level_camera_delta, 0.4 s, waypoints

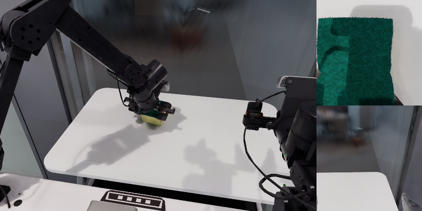R 281 291 437, 23 7 97, 97 -4 -23, 87. L -13 474 638, 20 88 44, 91 1 -42, 64. Camera 492, 0 56 83, 100 -1 0

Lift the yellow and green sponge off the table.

R493500505495499506500 L500492500502502501460
